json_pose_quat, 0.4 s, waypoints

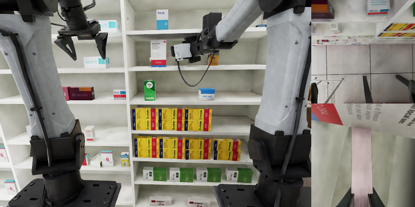R 490 -64 207, 81 57 -10, -2 20 98, 14. L 274 258 194, 44 -1 -90, 0 -100 1, 98. Camera -254 4 173, 96 6 -26, 6 -100 -2
{"right": {"position": [0.490, -0.064, 0.207], "rotation": [0.360, 0.282, 0.687, 0.565], "gripper": 0.014}, "left": {"position": [0.274, 0.258, 0.194], "rotation": [0.005, 0.974, 0.004, 0.228], "gripper": 0.098}}

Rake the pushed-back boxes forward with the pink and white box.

{"right": {"position": [0.482, -0.069, 0.198], "rotation": [0.352, 0.291, 0.695, 0.556], "gripper": 0.010}}
